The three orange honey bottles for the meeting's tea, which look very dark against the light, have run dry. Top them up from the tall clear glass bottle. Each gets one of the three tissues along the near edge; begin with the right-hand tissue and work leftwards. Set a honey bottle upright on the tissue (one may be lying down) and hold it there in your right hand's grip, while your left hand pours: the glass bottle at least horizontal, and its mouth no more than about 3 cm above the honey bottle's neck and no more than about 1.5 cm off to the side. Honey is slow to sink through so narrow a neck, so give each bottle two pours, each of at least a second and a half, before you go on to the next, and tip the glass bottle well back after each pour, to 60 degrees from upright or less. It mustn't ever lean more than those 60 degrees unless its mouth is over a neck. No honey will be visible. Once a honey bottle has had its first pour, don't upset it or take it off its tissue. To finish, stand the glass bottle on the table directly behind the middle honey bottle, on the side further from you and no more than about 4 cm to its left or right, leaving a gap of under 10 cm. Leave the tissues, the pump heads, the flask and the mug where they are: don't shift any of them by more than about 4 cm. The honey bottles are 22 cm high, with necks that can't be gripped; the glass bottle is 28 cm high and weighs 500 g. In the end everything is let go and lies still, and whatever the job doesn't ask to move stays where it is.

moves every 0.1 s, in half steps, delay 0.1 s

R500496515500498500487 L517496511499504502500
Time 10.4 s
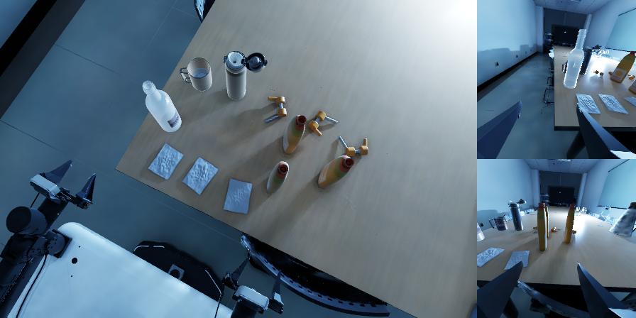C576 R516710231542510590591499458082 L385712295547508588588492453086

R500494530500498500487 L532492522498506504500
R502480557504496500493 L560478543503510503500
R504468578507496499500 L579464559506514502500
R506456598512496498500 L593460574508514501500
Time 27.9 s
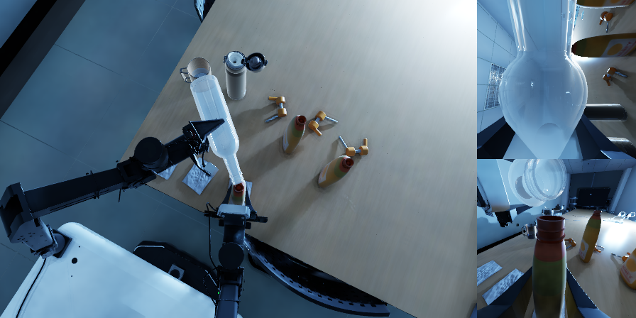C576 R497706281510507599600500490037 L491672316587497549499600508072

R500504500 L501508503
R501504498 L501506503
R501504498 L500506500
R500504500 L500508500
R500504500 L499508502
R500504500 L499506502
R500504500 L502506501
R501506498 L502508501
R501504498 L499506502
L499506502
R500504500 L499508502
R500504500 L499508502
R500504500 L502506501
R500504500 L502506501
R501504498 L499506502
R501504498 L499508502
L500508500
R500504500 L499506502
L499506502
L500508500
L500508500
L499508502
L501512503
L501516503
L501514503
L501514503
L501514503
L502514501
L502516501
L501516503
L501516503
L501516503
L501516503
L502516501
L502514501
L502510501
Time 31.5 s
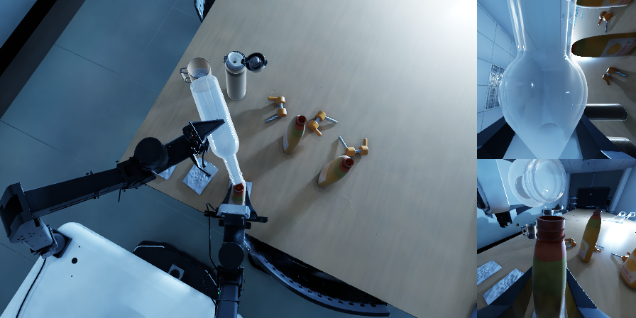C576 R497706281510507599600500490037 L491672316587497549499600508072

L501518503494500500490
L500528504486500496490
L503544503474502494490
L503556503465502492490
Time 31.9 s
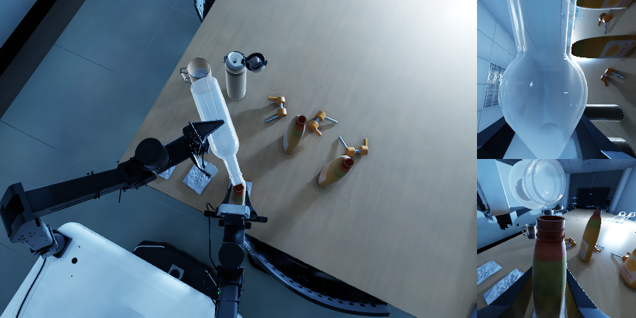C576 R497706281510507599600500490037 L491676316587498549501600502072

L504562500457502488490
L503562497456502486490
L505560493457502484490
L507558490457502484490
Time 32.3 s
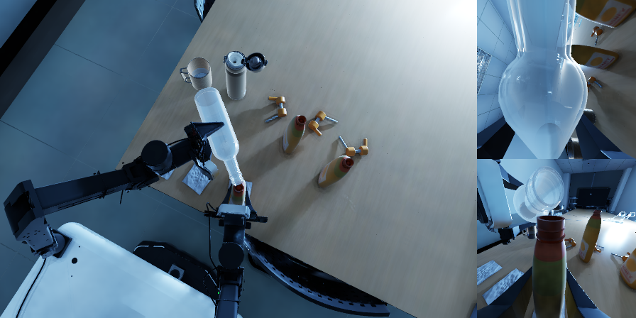C576 R497706281510507599600500490037 L491688317587504549510596473072

L509556484455502483490
L510554481455502483490
L512548477457502484490
L510544476458502487490
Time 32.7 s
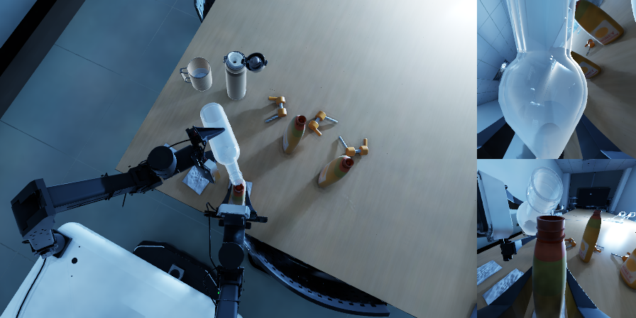C576 R497706281510508599600500490037 L492697314588508547518586452072

L508534482468502489490
L505526487475500492490
L501510498492500499490
L498498506507498503490
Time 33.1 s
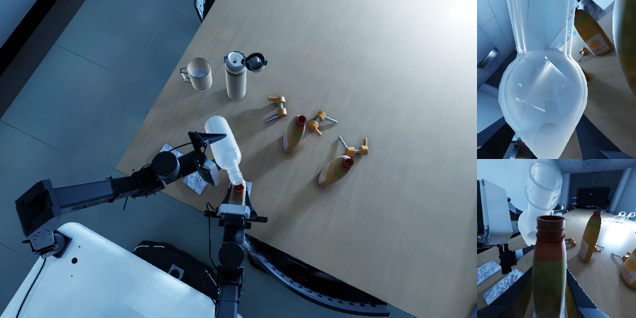C576 R497706281510508599600500490037 L493701312589510545522577440072

L493486517522498509490
L490472524532498511490
L491456527539498515490
L491446522542498513490
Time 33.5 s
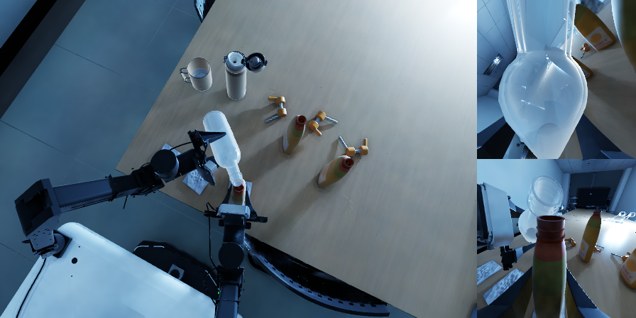C576 R497706281510508599600500490037 L492698315588508547517587454072

L493440517544498514490
L495442511543498516490
L494444508542498518490
L494444508543498516490
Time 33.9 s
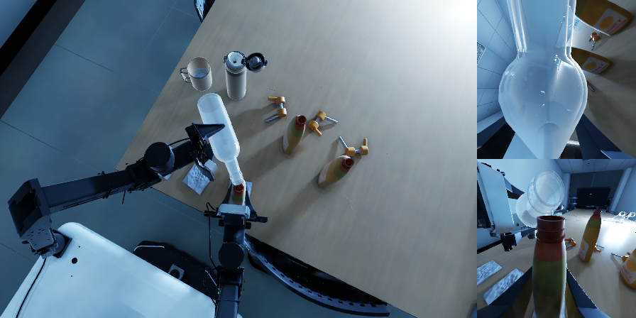C576 R497706281510508599600500490037 L492685317587502549508598482072

L496446505541498515490
L498446499539498515490
L499458497529498512490
L499468497522498509490
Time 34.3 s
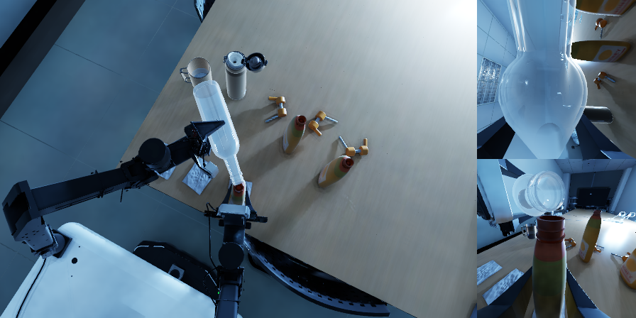C576 R497706281510508599600500490037 L492676317587498549501600503072

L499484497512498507490
L498494499505498504490
L497496501
L497494501
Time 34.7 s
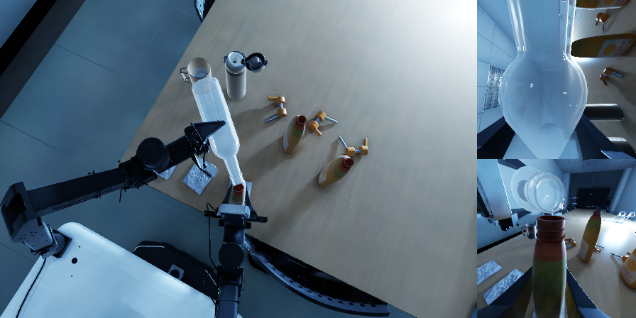C576 R497706281510508599600500490037 L492675316587498549498600508072

L497494501
L497494501
L500496500
hold
hold
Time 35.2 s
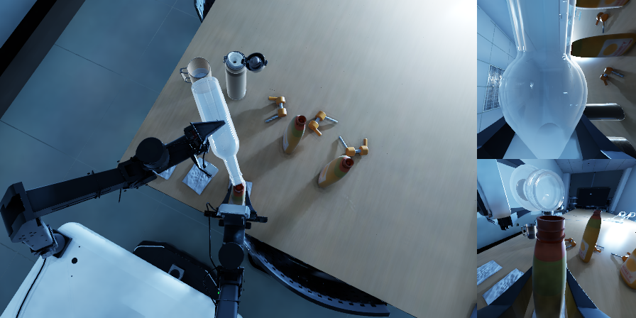C576 R497706281510508599600500490037 L492674316587498549498600508072

hold
L500494500
L501492498
L498494499
L498496499
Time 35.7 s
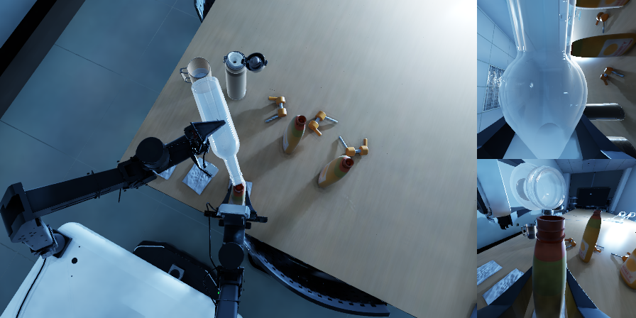C576 R497706281510508599600500490037 L492674316587498549498600508072

hold
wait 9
L500508500494502498490
L501516503489502495490
L501530503477502493490
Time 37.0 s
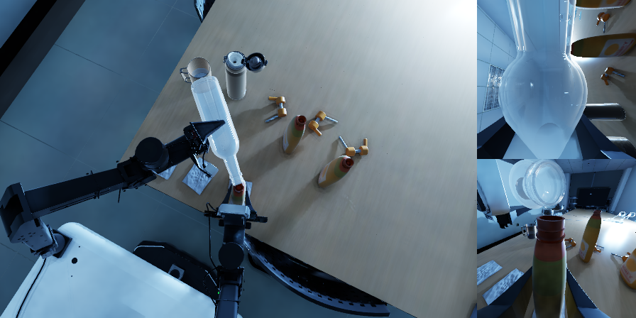C576 R497706281510508599600500490037 L492674316587498549499600506072

L501544503470502489490
L504556500462502486490
L508562497461502485490
L508564492458502487490
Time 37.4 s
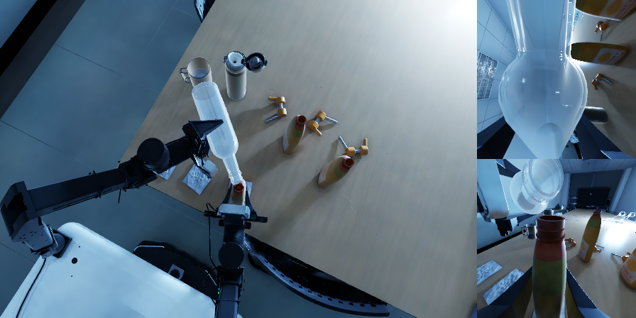C576 R497706281510508599600500490037 L491681317587502549506599486072

L508560491459502485490
L510556487459504485490
L511554485459504485490
L511552479459504485490
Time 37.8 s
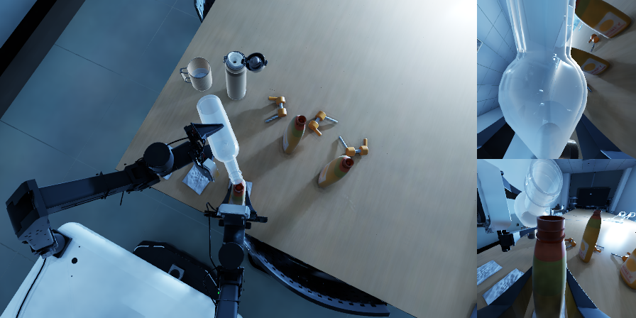C576 R497706281510508599600500490037 L491691316587506548515591462072

L513552475461504485490
L513544475466504488490
L510536481472502490490
L508526486478502491490
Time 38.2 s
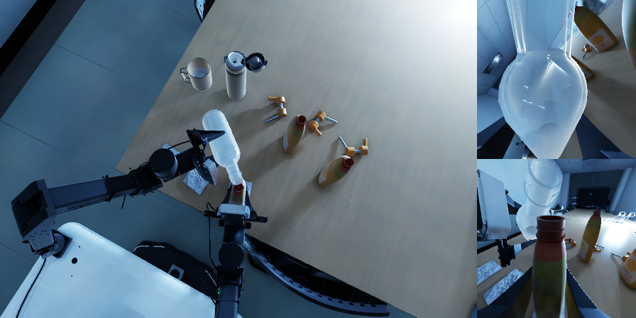C576 R497706281510508599600500490037 L493699313588510546521579443072

L507520490483500493490
L505518493491500496490
L504516495
L501516498
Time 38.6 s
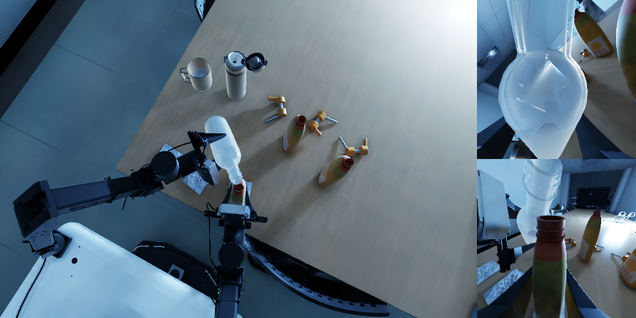C576 R497706281510508599600500490037 L493699312589509545523576439072

L501514498
L501514498
L503514499
L503514499
L503514499
L503512499
L503512499
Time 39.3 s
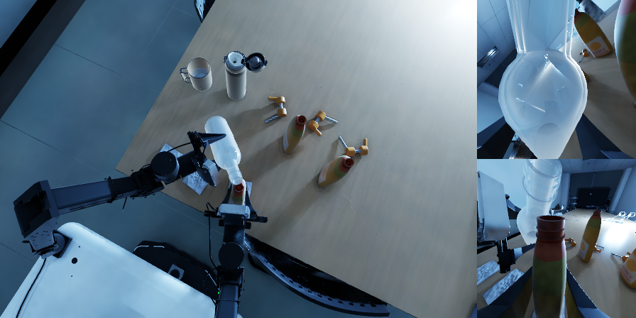C576 R497706281510508599600500490037 L493700312589510545523576439072

L501510498
L501508498
L501508498
L501508498
L501508498
L501508498
L501506498
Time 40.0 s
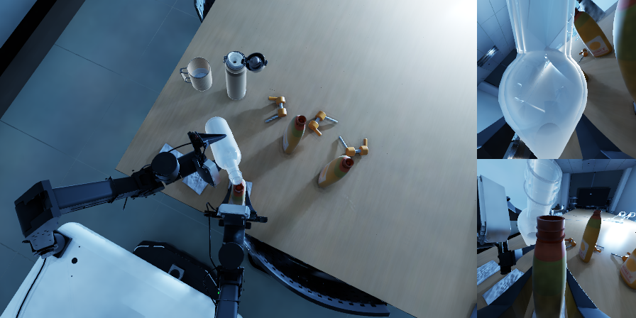C576 R497706281510508599600500490037 L493701311589510545523576439072

hold
hold
hold
R500500500498500499537 L487502510
R500500500498500499537 L474502520496500500490
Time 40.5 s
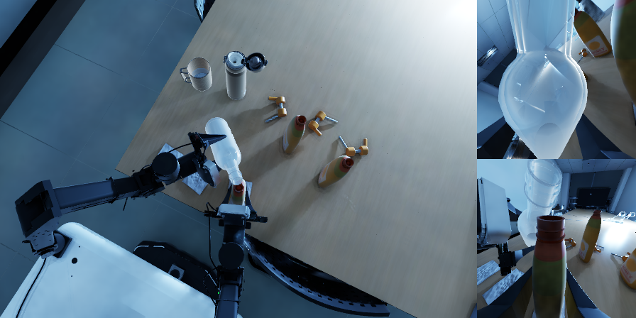C576 R497710281510512599600500490053 L492702312589511545522575438072

R500496500502500501529 L450502535494498500490
R500462504515500500509 L431492549494496498490
R498452488518500499500 L425486553496496494490
R496450472518500499500 L424486551496496494490
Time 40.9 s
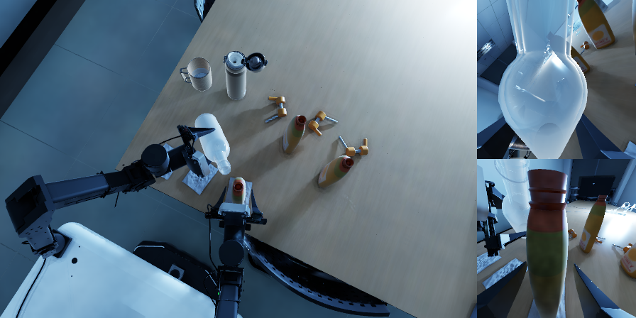C576 R497713278510517598599500490072 L479704322587513548526572436072

R493446445520500500500 L426488547493498495490
R491448423520500500500 L427490543493500495490
R521450431518498499500 L427492543495500496490
R550452447518498499500 L427494543495500496490
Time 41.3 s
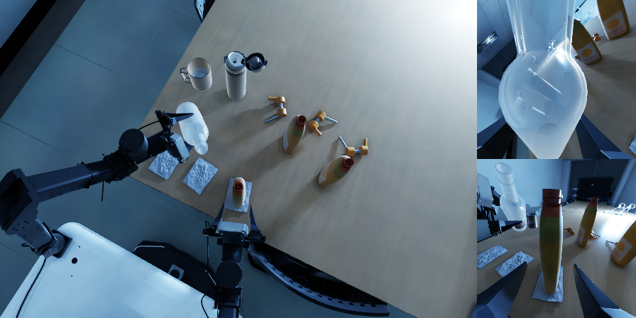C576 R500711264511516598599500488072 L464704332585513551529569433072

R582456480516496498500 L437494536495500496490
R599456507515492495500 L446492531495500496490
R594450550516492494500 L464492519
R581444582518492493500 L476492510
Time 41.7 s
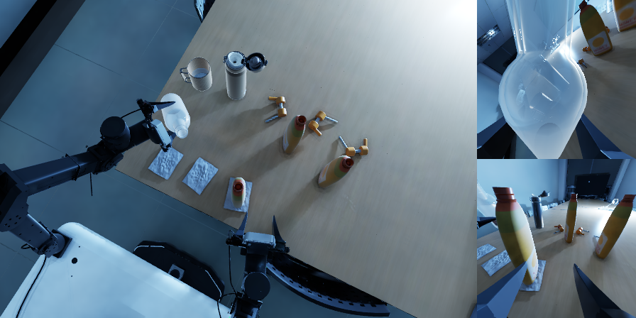C576 R517712265512518598599504487072 L454704339584513553532566433072

R570442601519494491500 L489494500
R565444608519496491500 L495494496
R555446610517498490500 L500492494
R547450609517500490500 L500492494
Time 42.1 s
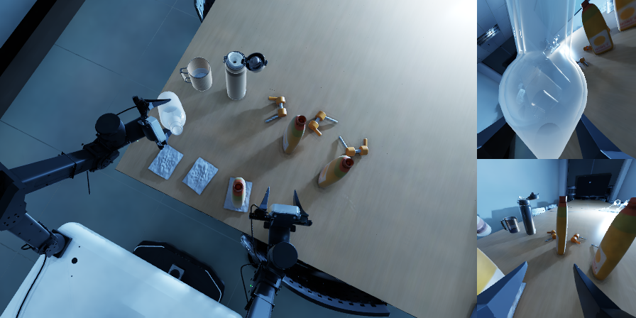C576 R530711285510517598599504489072 L452705339584513552532566432072

R534454590517500492500 L500492496
R523454575515500491500 L500492496
R512454555515500491500 L500492496
R507454540517500492500 L500492496
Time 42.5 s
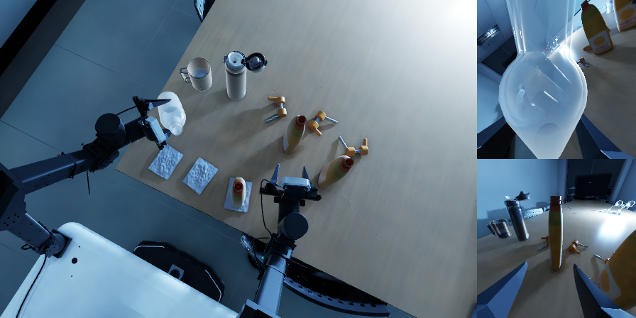C576 R535711299511517598599503488072 L452704339584513552532566432072

R503454523517500492500 L502492496
R503450512517500492500 L502494496
R501448507517498492500 L500494496
R501450507517498492500 L500494496
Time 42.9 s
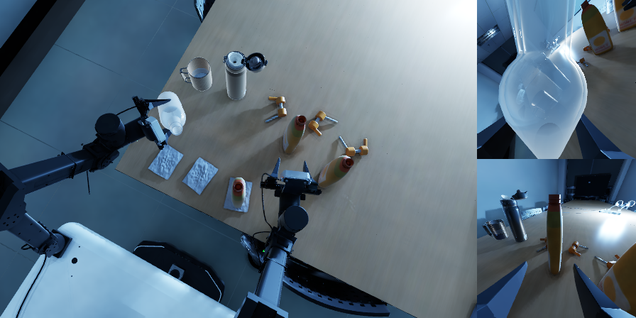C576 R536712301511517598599503488072 L452704339584513552532566432072

R501450507517498492500 L502494496
R501448507517498492500 L502494496
R501448507517498492500 L500492496
R500450506517498492500 L500492496
R500450506517498492500 L502494496
R501448507517498492500 L502494496
R501448507517498492500 L500492496
R500448506517498492500 L500494496
R500450506517498492500 L502494496
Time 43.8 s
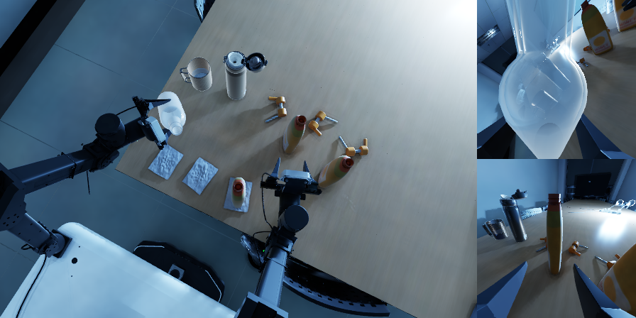C576 R536712302511517598599503488072 L452704339584513552532566432072

R501448507517498492500 L502492496
R501448507517498492500 L500494496
R500448506517498492500 L500494496
R500448506518498493500 L502492496
R501448507519498491500 L502492496
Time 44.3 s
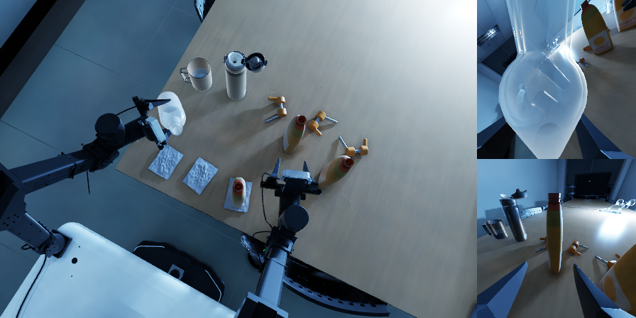C576 R536712302511517598599503488072 L452704339584513552532566432072

R500446506519498491500 L502494496
R500448504517498490500 L500494496
R500448504517498492500 L500492496
R500448504517498492500 L502492496
R500448506517498492500 L502494496
R500448506517498492500 L500494496
R500446504517498492500 L500492496
R500446504518498493500 L502492496
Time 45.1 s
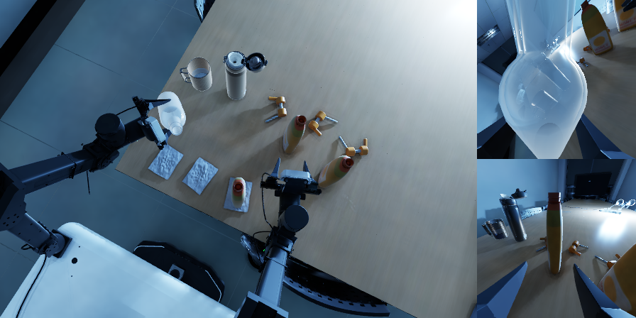C576 R536712302511518598599503488072 L452704339584513552532566432072

R500446506519498491500 L502494496
R500444506519498491500 L502494496
R500446504519498491500 L500492496
R500446504517498492500 L500494496
